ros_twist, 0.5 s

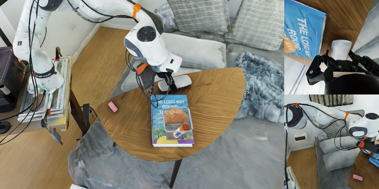R 686 -354 14, 39 0 -92, -12 99 -5, 79. Camera 446 -892 748, 10 57 -82, 99 -17 0

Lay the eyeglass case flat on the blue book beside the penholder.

twist: {linear: {x: 0.000, y: -0.001, z: 0.001}, angular: {x: 0.00, y: -0.01, z: 0.00}}
gripper: {position: 0.027}
